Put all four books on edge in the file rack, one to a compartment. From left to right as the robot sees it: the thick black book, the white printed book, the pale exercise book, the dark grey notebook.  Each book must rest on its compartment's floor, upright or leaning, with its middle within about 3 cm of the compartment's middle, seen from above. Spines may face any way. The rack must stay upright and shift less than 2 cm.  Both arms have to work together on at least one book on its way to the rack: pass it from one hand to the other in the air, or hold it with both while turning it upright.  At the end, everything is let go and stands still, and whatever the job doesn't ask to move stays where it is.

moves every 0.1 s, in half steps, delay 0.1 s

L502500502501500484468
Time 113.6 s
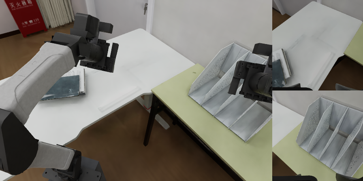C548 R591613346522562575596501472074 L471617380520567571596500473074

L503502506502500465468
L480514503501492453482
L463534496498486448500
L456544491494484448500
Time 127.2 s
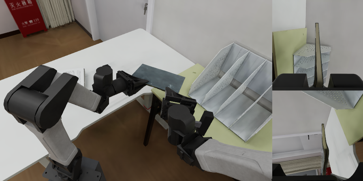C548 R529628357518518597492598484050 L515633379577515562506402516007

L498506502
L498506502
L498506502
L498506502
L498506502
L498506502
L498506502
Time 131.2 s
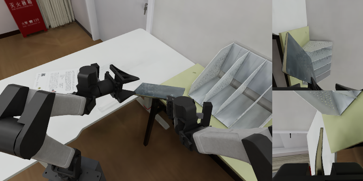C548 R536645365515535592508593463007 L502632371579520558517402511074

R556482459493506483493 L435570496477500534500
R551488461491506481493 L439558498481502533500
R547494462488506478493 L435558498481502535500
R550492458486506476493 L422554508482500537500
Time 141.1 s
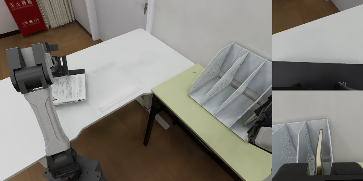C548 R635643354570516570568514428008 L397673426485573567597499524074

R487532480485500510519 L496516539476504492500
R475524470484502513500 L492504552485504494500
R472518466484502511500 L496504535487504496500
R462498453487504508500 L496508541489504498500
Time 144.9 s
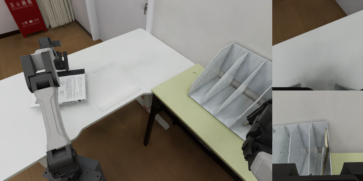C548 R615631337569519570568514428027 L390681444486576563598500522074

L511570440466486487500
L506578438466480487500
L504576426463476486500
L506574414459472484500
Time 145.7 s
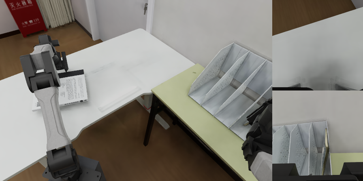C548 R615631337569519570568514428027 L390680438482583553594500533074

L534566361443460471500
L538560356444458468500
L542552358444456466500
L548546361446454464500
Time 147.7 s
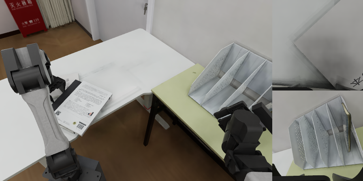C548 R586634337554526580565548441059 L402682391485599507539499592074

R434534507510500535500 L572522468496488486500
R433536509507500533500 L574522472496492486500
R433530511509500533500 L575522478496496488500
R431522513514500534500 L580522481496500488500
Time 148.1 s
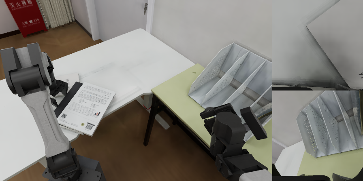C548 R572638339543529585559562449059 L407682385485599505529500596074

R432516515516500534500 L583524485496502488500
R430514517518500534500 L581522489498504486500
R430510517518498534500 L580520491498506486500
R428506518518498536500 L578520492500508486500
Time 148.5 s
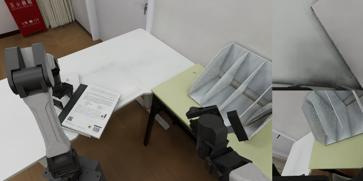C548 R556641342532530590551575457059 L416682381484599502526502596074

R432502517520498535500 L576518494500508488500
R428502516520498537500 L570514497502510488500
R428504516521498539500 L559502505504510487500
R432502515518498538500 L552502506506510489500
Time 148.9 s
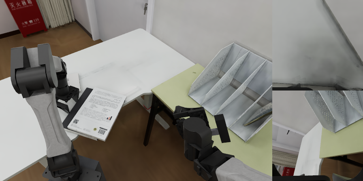C548 R542643344521528594540585466059 L423684377485599499528505596074

R435510512518498538500 L542502509506508489500
R435516510517496540500 L536502512506508489500
R433526509517494540500 L531502515506508489500
R435532509514492538500 L529502514504510489500
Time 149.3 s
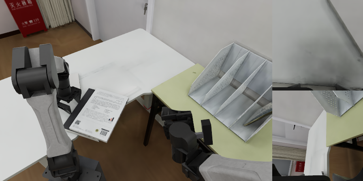C548 R529647345511526596528592472059 L425684376485599499528506596074

R435530509513492541500 L526502512504510489500
R433528509513490542500 L526502510502512489500
R449512508512492537500 L526502510502512489500
R445510511511492531500 L512498514505512491500
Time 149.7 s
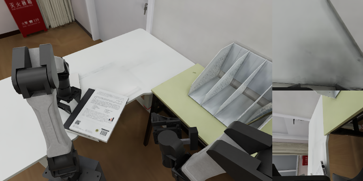C548 R520656345503525597518595474059 L425684376485599499529506596074

R438508516510494527500 L501494520505512493500
R426524516508494523500 L490490524505512495500
R425540512505494517500 L475486532508510497500
R435540510503496516500 L462486539510506498500
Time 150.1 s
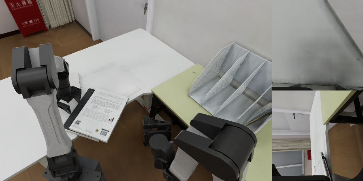C548 R508663346494523597509597477059 L425683376486599498531506595074

R447536511502500514500 L455488546512502500500
R463526512504502512500 L449492551515500504500
R471524511503502508500 L448498555517498507500
R479526509501504506500 L452502556517498507500
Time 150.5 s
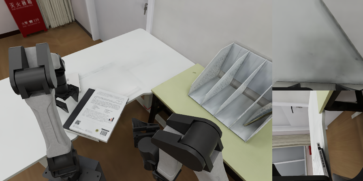C548 R499668346489522597505597478059 L423680376488599497533507594074

R483524507 L454504556517498507500
R485522506500504502500 L454504556517498507500
R491522506 L456504556518496509500
R495524507498504500500 L458504553518496509500
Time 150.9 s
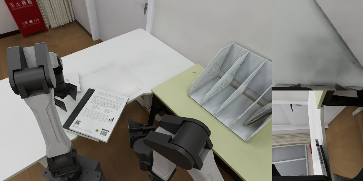C548 R494671347487521597503598479059 L421679378488599498533506594074

R495524505 L458504553518496509500
R493524505498502500500 L456504554518496509500
R492524503 L456504554518496509500
R499524504 L458506551518496509500
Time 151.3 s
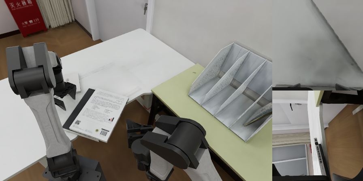C548 R493672347487521597503598479059 L420679379488599498532505595074

R502518502 L461506549517498507500
R505514503 L463508548517498507500
R503514504 L465508548517498507500
R503514504 L465508548518498509500
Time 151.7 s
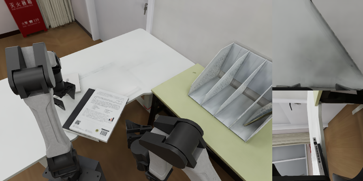C548 R492673347487521597503598479059 L419679379488599499532505595074

R503514504 L469506548516498510500
R504512501 L476502540515500508500
R504508501 L483500533513500506500
R504504501 L489500520509500505500
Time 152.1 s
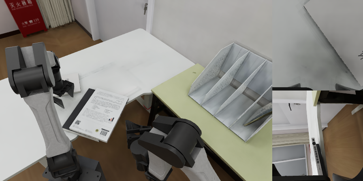C548 R492675348487522597503598478059 L416680383486599503531501595074

L493500509
hold
hold
L499500496
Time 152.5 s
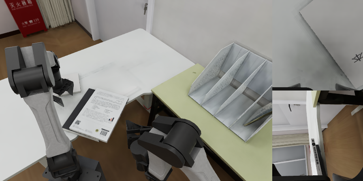C548 R493675348488522597503598478059 L415680385485599507531498595074

L499500496
L501500496
L501500496
L501500496
hold
hold
L501500496
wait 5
R486502504504504499500
R475504510508508499500
R453512510512506498500
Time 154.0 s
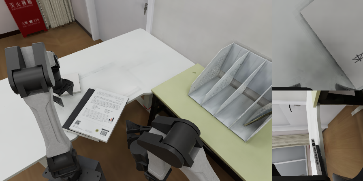C548 R492675348489522597503598478059 L415680385484599506531499595074

R438518506512502496500
R439516510512500496500
R441512513512498496500
R453502522510500496500
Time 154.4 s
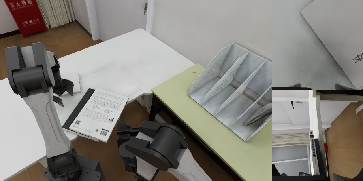C548 R481679350489516598502599484059 L415680385485599506531499595074

R460496527510502496500
R468494525508502499500
R472498525508502499500
R486506512503500495460
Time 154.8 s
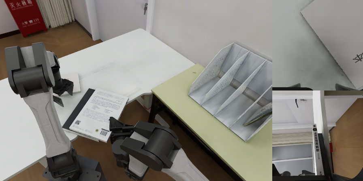C548 R473677355489510599498599490059 L415680385485599506531499595074

R497508507501500494460
R504506501499500494460
R502504502501500494478
R502516500496500490488
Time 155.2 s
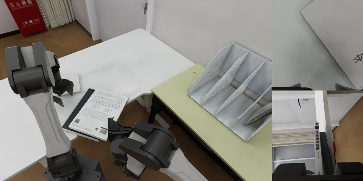C548 R472676356489506599497600493013 L415680385485599506531499595074

R502518500494500491489
R504518499494500491489
R502516498497500492490
R502512498497498492490
R506486497499498494490
R512460496504500497490
R515428494506500499490
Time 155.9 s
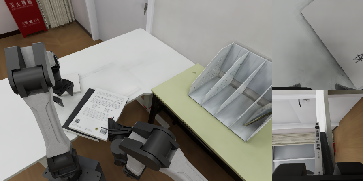C548 R472676356489507599498600493012 L415680385485599506531499595074

R518398497511500504490
R518382501511500504490
R519370505513502508490
R534364507510504500490
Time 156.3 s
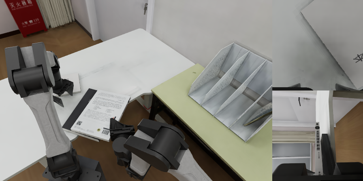C548 R475672353488511599508599490012 L415680385485599506531499595074

R548358507509506494490
R565360504507508491490
R576368504507510491490
R570380505510510496490
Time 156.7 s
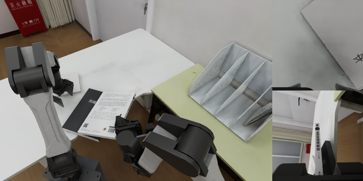C548 R484664351491519598526595484012 L415680385485599506531499595074

R570384505509508494490
R569386503507508493490
R563390502507508495490
R567392501509510492490
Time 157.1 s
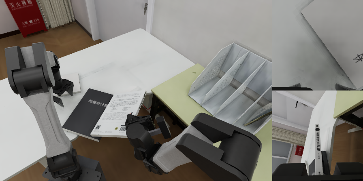C548 R497657349497526597541588478012 L415680385485599506531499595074

R567392503509510491490
R559392505511508494490
R558378509514508498490
R556368509516508501490
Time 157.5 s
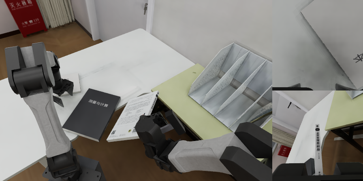C548 R510655346505535594558575469012 L415680385485599506531499595074

R544374511519506505490
R549374512521508503490
R553378514518508497490
R539384516521506503490
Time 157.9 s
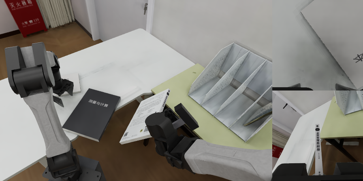C548 R521649343511539591568564464012 L415680385485599506531499595074

R544378519520508501490
R544368523522506498490
R527370528527506506490
R533368529529506501490
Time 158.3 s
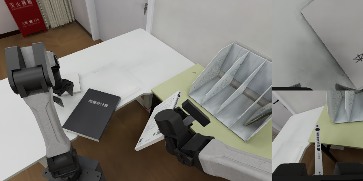C548 R532647340519544588577549459012 L415680385485599506531499595074

R539372528526506496490
R557374527522508488490
R567374526521510482490
R567378524521508480490
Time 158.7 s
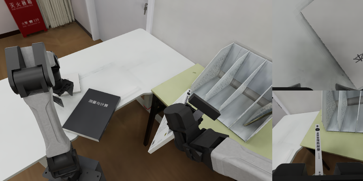C548 R542643338526547585583535456012 L415680385485599506531499595074

R566386522521506476490
R568392521520506474490
R564394522520506474490
R545396527526506484490
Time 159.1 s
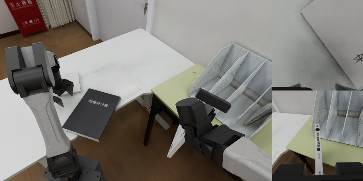C548 R554639336535548580587515453012 L415680385485599506531499595074

R537396530528506487490
R534396533531508491490
R536396535533510491490
R532396535535510492490
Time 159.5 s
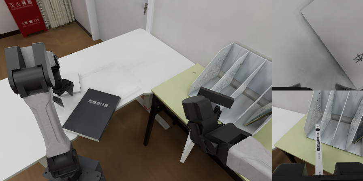C548 R560639335540549578589501454012 L415680385485599506531499595074

R522398537538508498490
R520398537541510502490
R522400537541512504490
R522402537541514504490
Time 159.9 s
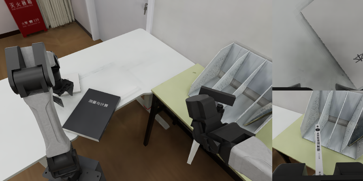C548 R564638334543549576589494454012 L415680385485599506531499595074

R522402535541514504490
R522404535541514504490
R520404535541514504490
R516404536541512504490
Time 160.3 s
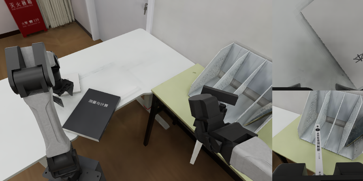C548 R567637334545548575588492453012 L415680385485599506531499595074

R512406535541510505490
R510406535541510505490
R510406537541512505490
R508408537541510505490
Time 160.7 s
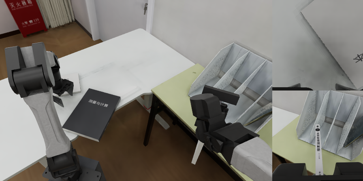C548 R567637334545548575588491453012 L415680385485599506531499595074

R506412536539510506490
R503426534535508506490
R497448531530506507490
R494468525521504507490
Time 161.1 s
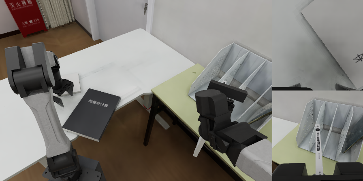C548 R569629336548540578586496449012 L415680385485599506531499595074

R491482520515500506490
R490488516511498506490
R490494512507498505490
R491498508
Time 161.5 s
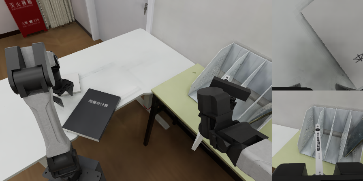C548 R569625338549535580585501447012 L415680385485599506531499595074

R494504503
R494506503
R496506501
R496506501
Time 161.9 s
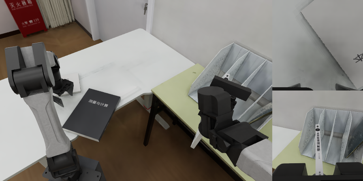C548 R569625339549534580585502447012 L415680385485599506531499595074

R496506501
R496506501
R496504501
hold
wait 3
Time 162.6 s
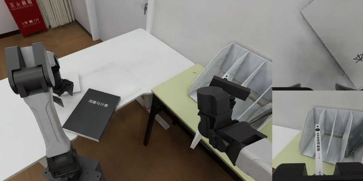C548 R569625339549535580585502448012 L415680385485599506531499595074

hold
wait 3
R512504526502508502490 L486486516501516504500
R525508553503518506490 L473472533503532508500
R536514573501524504490 L459460559508542513500
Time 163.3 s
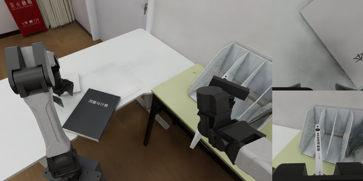C548 R569627340550536579584501446012 L414679385484599506534499594074

R541512578502526502490 L452460577515544516500
R533502568506520501490 L458476564510538513500
R537498569506518499490 L464498554506538513500
R544496570503520495490 L464508554506538513500
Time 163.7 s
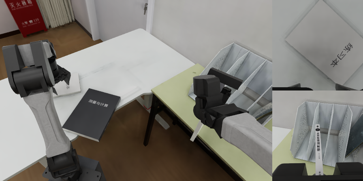C548 R575632351559540570577498437012 L408669396479596520552494585074

R543496564503518495490 L468510552508534511500
R545498564501516492490 L467510558512536512500
R549500563498514490490 L465510562514538514500
R547498555496514490490 L469512560512536512500
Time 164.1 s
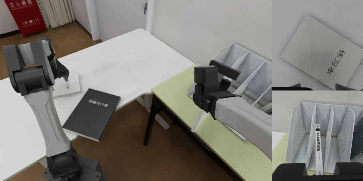C548 R580635361565541565572496431012 L404669402477594527566494575074

R554498556496512488490 L470514564512538512500
R556498556494510489490 L468514566514540514500
R551498551494508489490 L473514559514536512500
R557498554494508489490 L471514559514538512500
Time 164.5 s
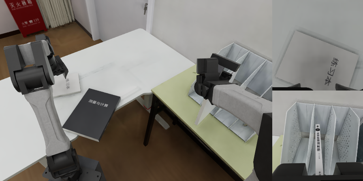C548 R587637371570541559567492426012 L400668410477590537578495562074

R559498553494508489490 L469514562514540514500
R554496548494506489490 L471514559512536512500
R557496552494504491490 L469516562512536512500
R557498554494502491490 L466516566514538514500
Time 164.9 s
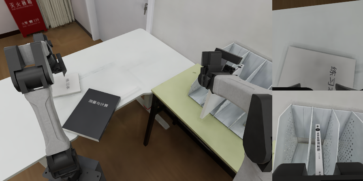C548 R596638380574540555563489423012 L396668416479587545588496547074

R556496556498502490490 L465520562512532512500
R553496552501504492490 L464522554512524510500
R537506530501502494490 L476522540507516505500
R521514517 L486520529505510503500
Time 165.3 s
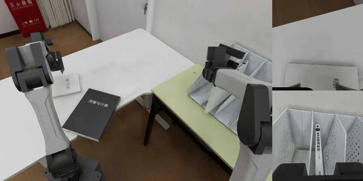C548 R604640389576538552561487421012 L391669423481583553594499535074

R511522502495498495490 L495518519502506502500
R506528497493498495490 L499518516
R505526495491498495490 L499518516
R505522491493498497490 L499518516
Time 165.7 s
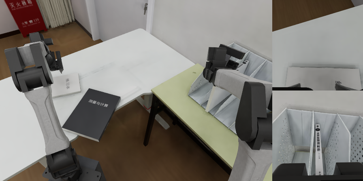C548 R605642391576538552560488421012 L390669424481582554594500533074

R505522483489500498520 L500518512
R506522477487504496520 L501512508
R496508460487506496519 L501504504
R477502447484504501500 L501498504
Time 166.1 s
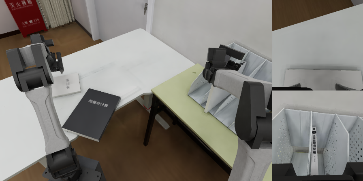C548 R606642391578536551558487420032 L390672426482582554595500532074

R460490429482504503500 L501498504
R444482414480504503500
R446498414478504503500
R439522413477500508500
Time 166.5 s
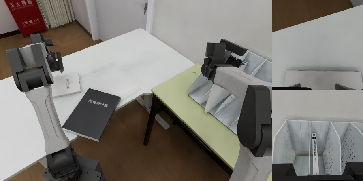C548 R601631388579533552557493418031 L390671426482582555595500532074

R433546413475498510500
R423554413476494514500
R439554425475494510500
R437552433480492515537
